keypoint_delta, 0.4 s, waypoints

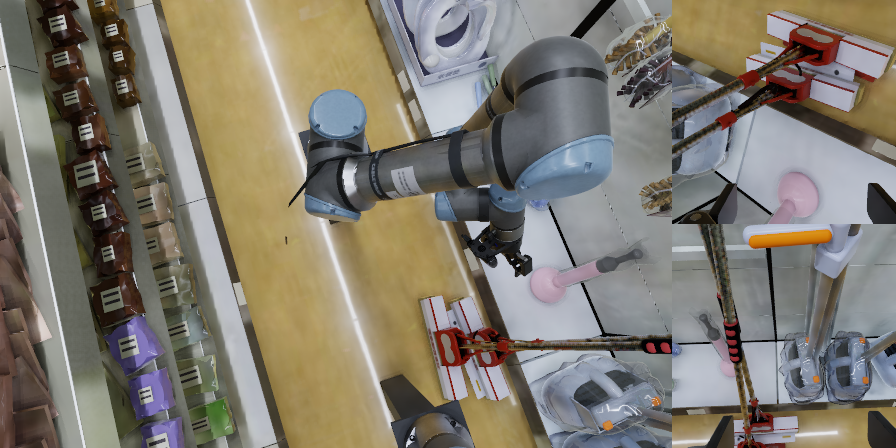R 598 577 -259, 44 89 12, 29 -1 -96, 88. L 459 1122 109, 29 86 -41, -52 51 69, 88. Camera 1645, 0 98 19, 100 0 0

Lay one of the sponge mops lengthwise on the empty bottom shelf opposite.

R500500500 L509642394610466486468460456
